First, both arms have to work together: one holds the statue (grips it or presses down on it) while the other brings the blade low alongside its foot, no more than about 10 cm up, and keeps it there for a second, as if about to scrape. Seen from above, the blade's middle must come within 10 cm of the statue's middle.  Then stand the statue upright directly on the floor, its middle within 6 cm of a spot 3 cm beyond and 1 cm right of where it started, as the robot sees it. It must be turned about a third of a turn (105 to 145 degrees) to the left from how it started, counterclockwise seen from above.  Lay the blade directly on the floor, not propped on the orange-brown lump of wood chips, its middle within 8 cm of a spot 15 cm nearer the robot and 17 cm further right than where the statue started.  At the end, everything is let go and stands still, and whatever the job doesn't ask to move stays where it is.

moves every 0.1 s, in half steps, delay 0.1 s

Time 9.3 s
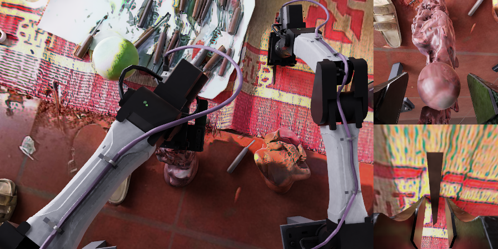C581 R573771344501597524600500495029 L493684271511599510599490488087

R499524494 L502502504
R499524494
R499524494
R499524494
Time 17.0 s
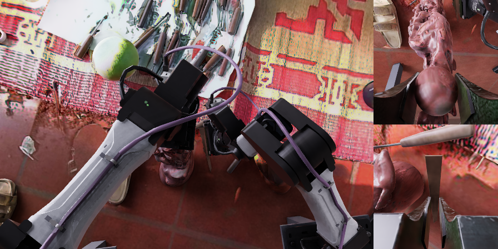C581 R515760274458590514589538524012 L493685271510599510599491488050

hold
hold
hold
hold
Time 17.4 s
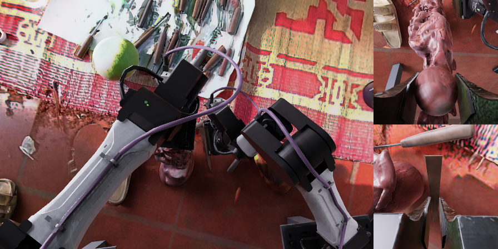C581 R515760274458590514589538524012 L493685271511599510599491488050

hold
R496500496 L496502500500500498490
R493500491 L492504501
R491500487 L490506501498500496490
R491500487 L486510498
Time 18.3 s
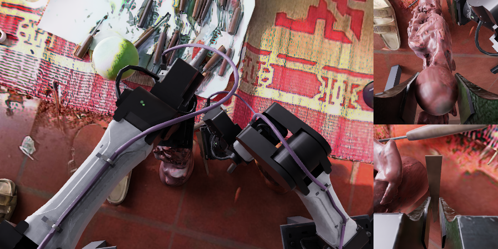C581 R512760271457589513589539524012 L493685272513599511599488489049

L487512494
R503500506 L489512495
R505500507 L489512495
R505500507 L490512495
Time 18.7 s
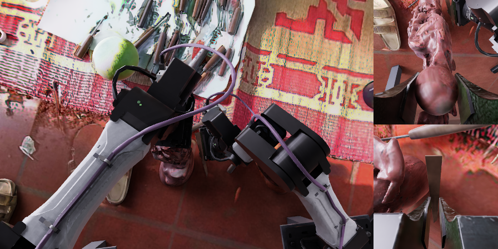C581 R512760270457589513589539524012 L492685272514598511599488488049

R504500504 L492512495
L495512493
L497512494
L496512496
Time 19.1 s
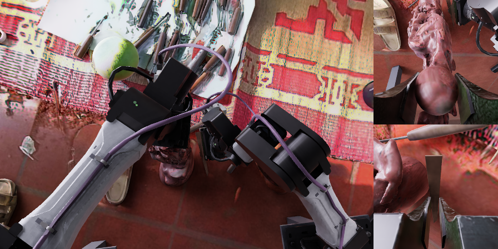C581 R512760271458590514589538524012 L491685272515598511598487488049

L496510496
L496510496
L496510496
L496510496
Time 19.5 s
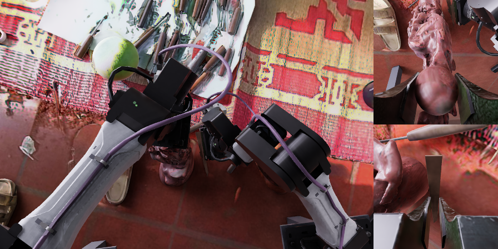C581 R512760271458590514589538524012 L491685272515598511598487488049

L498510496
L496510496
L496510496
L498510496
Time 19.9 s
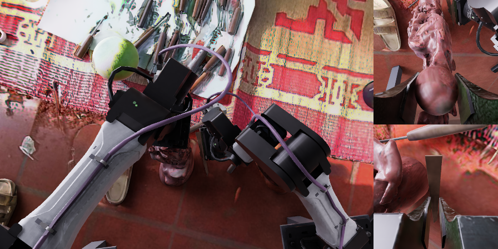C581 R512760271458590514589538524012 L491685272515598511598487488049

L498510496
L498510496
L498510496
L498510496
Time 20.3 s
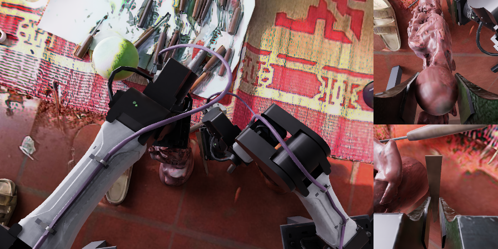C581 R512760271458590514589538524012 L491685272515598511598487488049

R513494495 L498506496498500502538
R525490493500502500490 L498504496498500502538
R539486490502510498490 L498504496498500502533
R546484499504520496490 L498504498
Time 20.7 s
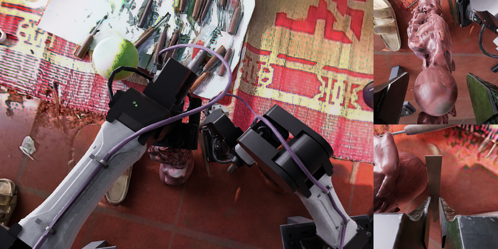C581 R514759269458590514590538523012 L491685272515598511598487488086

R541488509507526495490 L498488498
R532492518507530495490 L496474498
R522496521507530495490 L492444495
R518498516507528495490 L490418495
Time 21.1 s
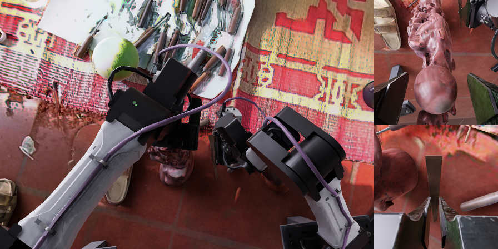C581 R521756268463591520593535514012 L491684272514598511598487488086

R517500512505526494490 L487406491
R515502496503522492490 L480402482
R512502479501518490490 L473402475
R512504467502516486490 L469400472
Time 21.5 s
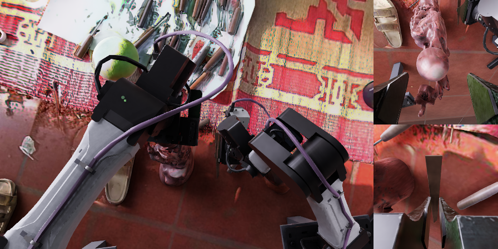C581 R524756269468591525595532503012 L491671273516598513598486488086

R505504472501510490490 L473428473
R505504468501506488490 L454448481498496504500
R510506463500504486490 L433462489500494504500
R509506451498500484490 L415458501504492502500
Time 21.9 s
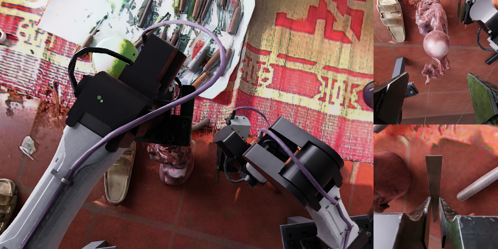C581 R524756264473592527596528500012 L486660272515598514598486489086

R511508459498500486490 L436464499504494502500
R519510456496500483490 L436472495506496505500
R528510451494498481490 L432478495505496507500
R529510439494496477490 L418478497509496507500
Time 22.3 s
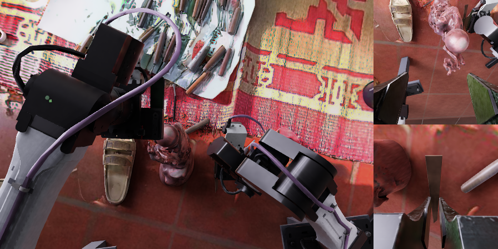C581 R523756259475593527597525502012 L475655274515597518599486494086

R528510451494496479490 L430482498508496505500
R530512451496496479490 L430484494507496507500
R536514450496496477490 L428488494509496509500
R541514440497492475490 L414488495511492509500
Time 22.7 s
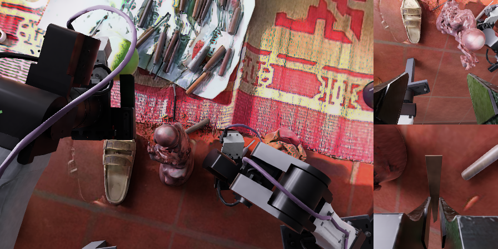C581 R523756252479594526598521506012 L464652274514597522599487497086

R536512452496494477490 L430490498509494509500
R541522452499494476490 L432488499513494509500
R546530449499492474490 L430490498513494509500
R555540436499488470490 L414492495515492512500
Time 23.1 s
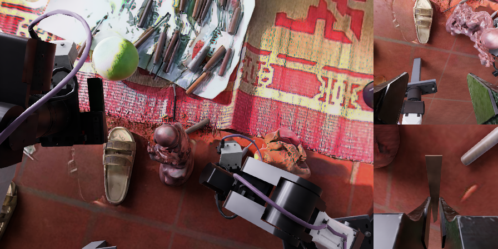C581 R524757245482595525598516511012 L452650272510596526599489502086

R560540446499492470490 L433490503515494510500
R567550459497496470490 L442490500515496512500
R563550475499500474490 L450494500513496511500
R559550480499500476490 L446498498511494511500
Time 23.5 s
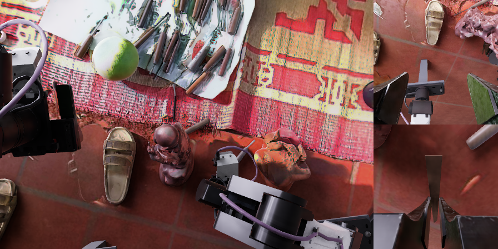C581 R526760238486596525598510517012 L442649269506595531600492506086

R544546483500498480490 L448496500511494511500
R534538488502498484490 L457494503511496509500
R525534493501500488490 L465494506511498509500
R527532493501500488490 L471496507509498509500
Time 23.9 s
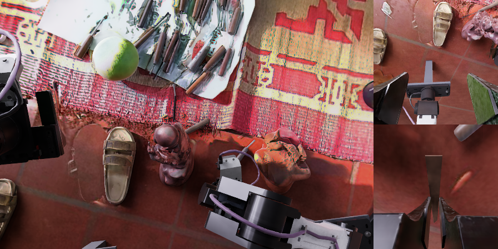C581 R530764236491597524598505518012 L435649267502594534599495510086

R529530495501500488490 L473496507509498509500
R529530493502500486490 L475498505509496507500
R531530493502500486490 L473498505509496507500
R529530493501500488490 L475496505507496507500
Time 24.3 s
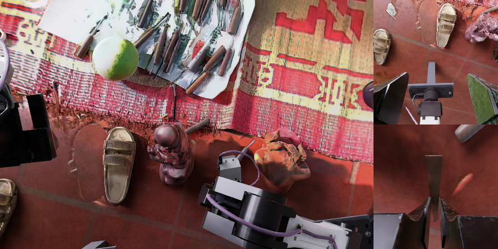C581 R529766236491597524598505518012 L431649266500594535599496511086

R533528494500500486490 L481496510507498507500
R533524494500500486490 L487496511507498507500
R531522493500500486490 L491496511507500507500
R533522494500500486490 L491496511505498507500
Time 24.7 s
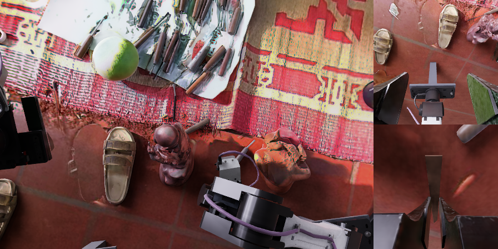C581 R529766236490596525598505518012 L430649266499593536599497511086

R533522494500500486490 L491496511506498505500
R529518495501500488490 L491498513506498505500
R521510496501498492490 L493498511506500505500
R512504497 L495498508
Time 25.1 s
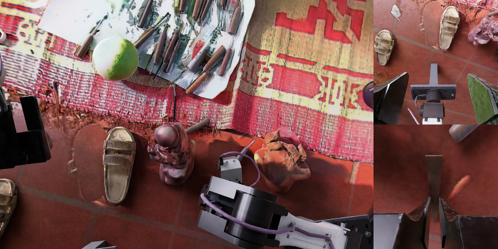C581 R532769235494597525598502518012 L429648266497593537599498512086

R508502499 L498500504
R506502499
R506502499
R504500498
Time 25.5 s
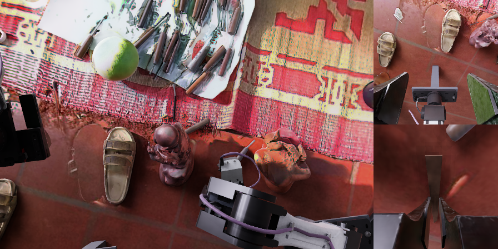C581 R532769235495597525598501518012 L428648267496592539599499512086

hold
hold
R502500498498500498520
R502500498498500498520
R502500498498500500517
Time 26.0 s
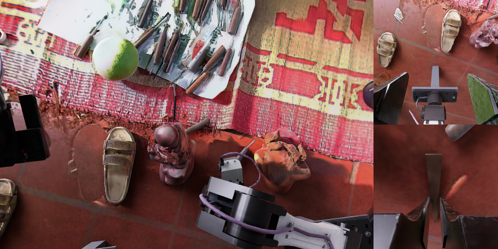C581 R532769235495597525598500518022 L428648267496592539599499512086

hold
hold
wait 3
R496476502
R492454503
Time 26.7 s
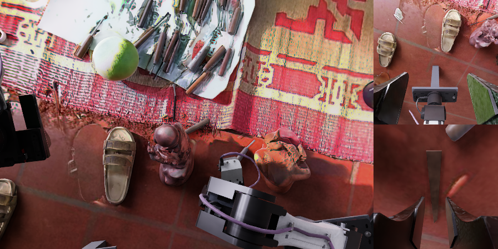C581 R532769235495597525598500518031 L428648267496592539599499512086

R483410510
R472374519
R475356525498504504512
R491358525496504500512
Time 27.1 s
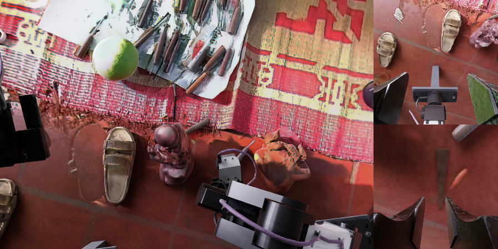C581 R528756238492596526598503518033 L428648267496592539599499512086

R520364518493504493518
R530368515489502489512
R528364517489502491518
R520360518490502495512
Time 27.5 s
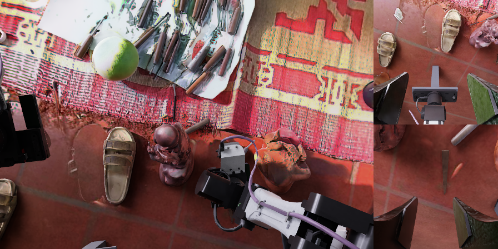C581 R526733243491596526599505514056 L428648267496592539599499512086

R516358518492500497518
R514358516492498497512
R508358517492498497518
R504356519492496497512
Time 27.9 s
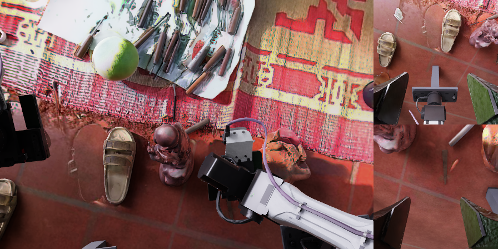C581 R526712249490596526599507512078 L428648267496592539599499512086

R498354518494496499507
R496354518496496502500
R494354517496494502500
R492354519498494502500
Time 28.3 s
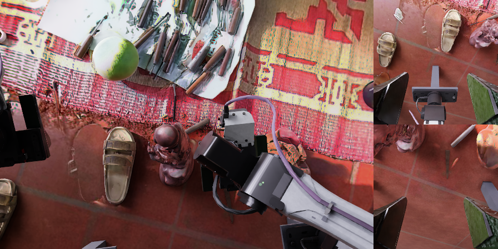C581 R522690255489596525599508513086 L428648267496592539599499512086

R486354521498496502500
R482364520496498502500
R468382521494504497500
R455394521494508497500
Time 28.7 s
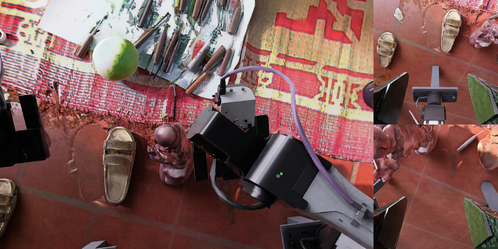C581 R516666261484595528598512515086 L428648267496592539599499512086

R444426516496514498500
R440454512496522498500
R437474507498524496500
R457484503500520498500
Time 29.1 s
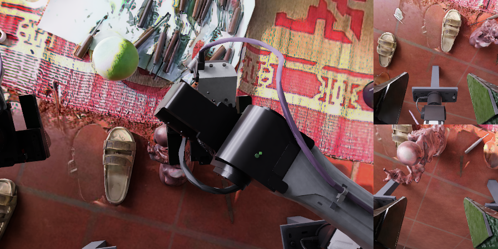C581 R505654266485595528599513510086 L428648267496592539599499512086

R457496505502522500500
R459502504504524500500
R443504508506524503500
R445508508506522503500
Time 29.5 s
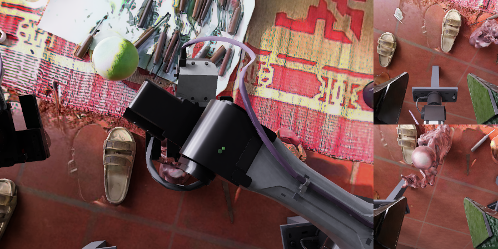C581 R497654267488595528599512502086 L428648267496592539599499512086

R457506507506520503500
R469502507506518503500
R475500505508514503500
R477500504506512503500
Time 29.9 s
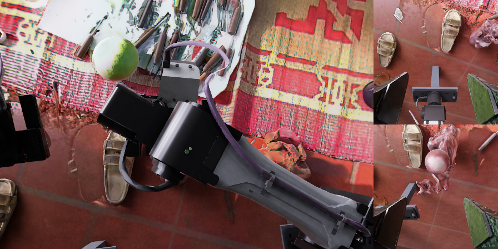C581 R490657267490595530599512495086 L428648267496592539599499512086

R477502504506510503500
R477502506506510503500
R479502504506510503500
R477502504506510503500
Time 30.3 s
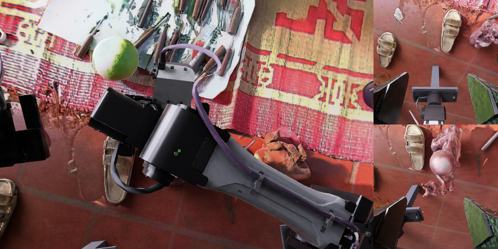C581 R488658267491595530599512492086 L428648267496592539599499512086

R483498504506508503500
R487496505506506503500
R494494503506506503500
R494494503506506503500
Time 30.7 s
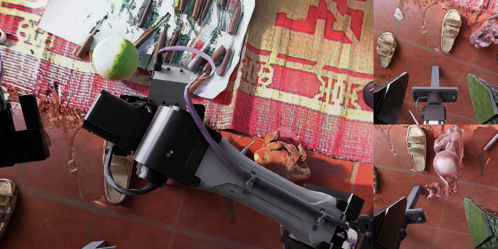C581 R486659267491595531599512490086 L428648267496592539599499512086

R494494503504504502500
R494494503504504502500
R496494502
R498498502
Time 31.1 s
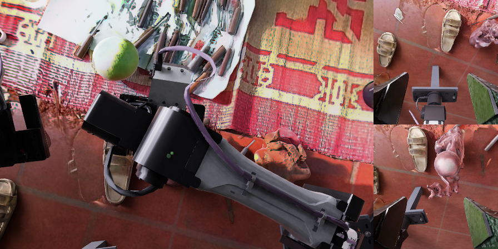C581 R485658268491594532599513489086 L428648267496592539599499512086

hold
hold
hold
R503530506497500492500
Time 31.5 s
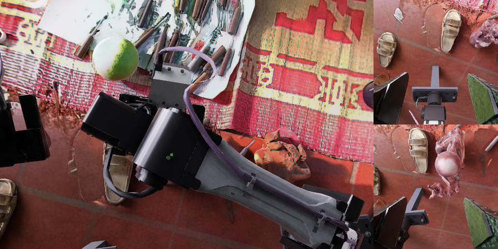C581 R485658268491594533598513488086 L428648267496592539599499512086

R507560511492502481500
R507560511492502481500
R512576515490502477500
R518572516490500479500
R519554512492500483500
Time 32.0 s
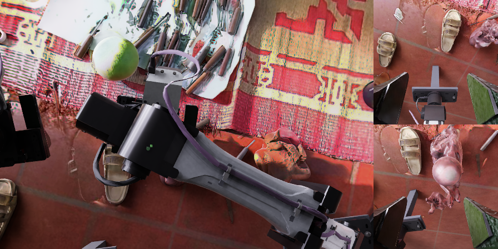C581 R485667268499595530599505488086 L428648267496592539599499512086

R518558516492500485500
R516556518493500487500
R514554518493498487500
R508542517495498491500
